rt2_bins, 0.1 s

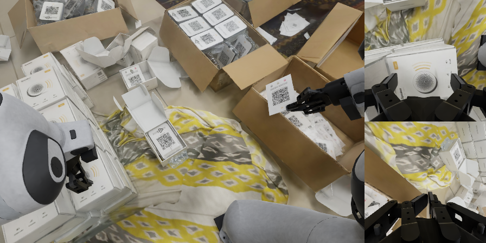R 276 -483 280, 29 59 -76, 41 64 65, 6. L 332 200 310, -1 -1 -100, -100 0 1, 85. Camera 111 6 865, 40 -18 -90, -39 -92 1

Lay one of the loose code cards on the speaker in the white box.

0 132 147 128 132 127 139 255 128 128 128 128 128 128 0
